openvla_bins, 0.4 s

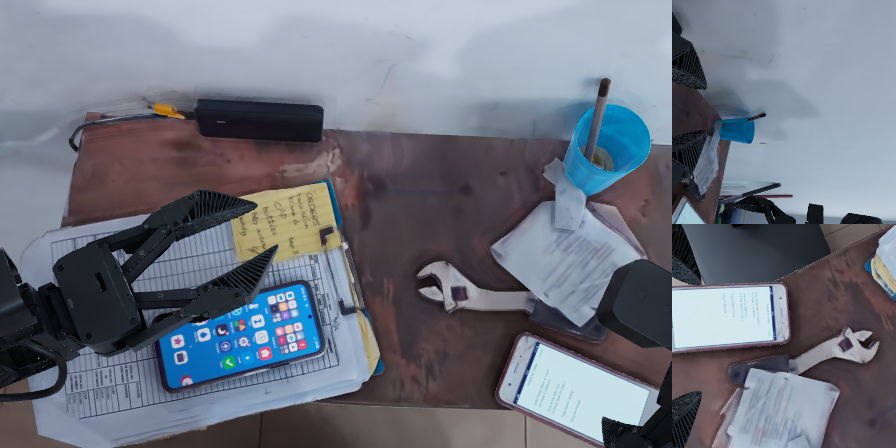R 263 140 705, -17 18 97, 49 -84 24, 91. L -64 5 649, 89 -41 20, 45 85 -28, 40. Camera 775, 0 -32 -95

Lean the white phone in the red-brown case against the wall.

121 144 136 121 131 114 243 128 128 128 128 128 128 108
